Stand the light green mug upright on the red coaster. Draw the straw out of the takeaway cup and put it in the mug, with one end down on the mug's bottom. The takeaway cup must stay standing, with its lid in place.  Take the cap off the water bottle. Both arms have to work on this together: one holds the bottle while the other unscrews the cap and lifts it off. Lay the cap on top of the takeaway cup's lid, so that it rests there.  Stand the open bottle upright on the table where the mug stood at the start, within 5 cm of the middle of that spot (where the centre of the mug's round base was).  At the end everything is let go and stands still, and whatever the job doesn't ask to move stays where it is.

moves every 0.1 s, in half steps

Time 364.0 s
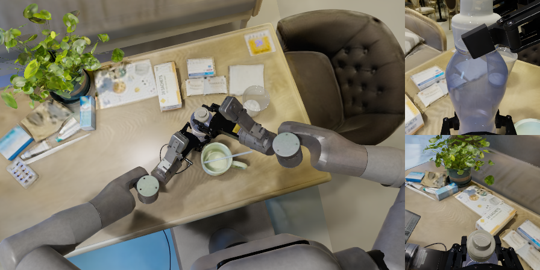C576 R497700314420541544548500587041e627673269 L500731313560528575578499438050e412663226

R499496502502460501490 L494496505502538501490
R503496505502462501490 L494496506502538501490
R505498506500462500490 L495498509502538501490
R504498508500462500490 L493498510501536503490
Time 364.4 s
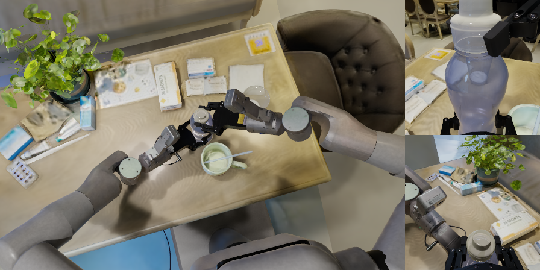C576 R497700312410541518520501598041e629667271 L501731312580528554556498417050e413661229

R501496509502464501490 L492498512503536503490
R499494508503464499490 L491498514504536501490
R500494506501462498490 L492498512502536501490
R500494506500460500490 L492498512502536501490
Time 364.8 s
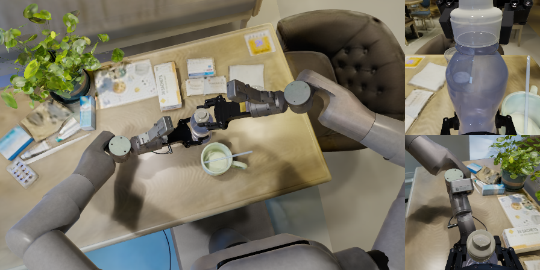C576 R497699312409541492491500600041e625665276 L501731312592528528530499404050e418662236

R499496508500462500490 L493498515502536501490
R498496506501462498490 L495498515502534501490
R496488505500478500490 L497494516502518501490
R496480507 L498492514
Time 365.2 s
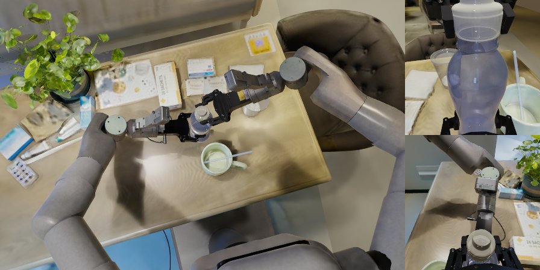C576 R498697313413541474471500596041e618664282 L500731313595528510511500401050e426666244

R496478499 L501490504
R497480497 L501488504
R499480497 L499488504
R502484501 L499488502
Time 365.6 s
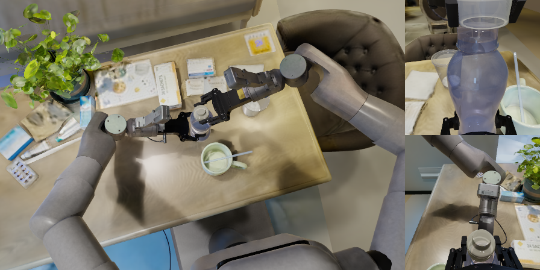C576 R497694312413541473470500595041e618663282 L500729313595528510511499401050e426665244

R501484503 L499490502
R501486504 L499492502
R501488504 L499492502
R501488504 L499492502
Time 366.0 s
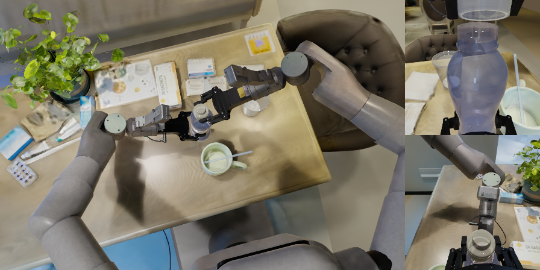C576 R497692312413541473470500596041e618662283 L500728314595528510511499401050e425664243

R501488503 L497492501
R501488503 L497492501
R501490503 L499494502
R501492503 L499494502
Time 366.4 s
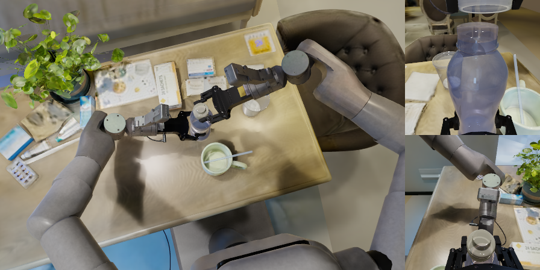C576 R497690312413541473470500596041e618661283 L500728314595528511511499401050e425664243

R503492503 L500494500
R503492503 L500492500
R501492504 L499494502
R501492504 L499496502
